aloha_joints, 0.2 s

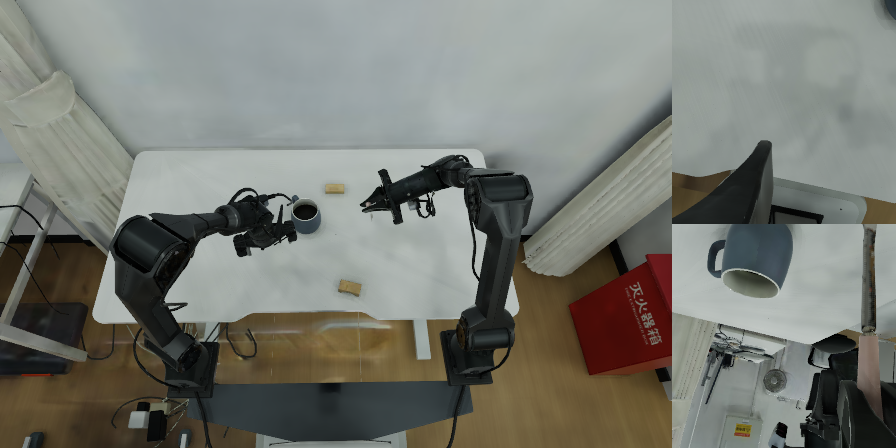R joints 2 124 -69 65 65 30, 354 -105 215, -7 83 -56, -96 -21 -20, 11. L joints -33 101 -50 14 35 -61, 273 148 181, 17 -1 -99, 26 -96 6, 99. Camera -169 1 1101, 47 -3 -88, -4 -100 1
[-0.568, 1.758, -0.867, 0.236, 0.605, -1.060, 1.00, 0.039, 2.163, -1.199, 1.136, 1.128, 0.530, 0.11]

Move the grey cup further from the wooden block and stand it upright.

[-0.577, 1.694, -0.807, 0.241, 0.581, -1.066, 1.00, 0.025, 2.184, -1.224, 1.146, 1.164, 0.542, 0.00]
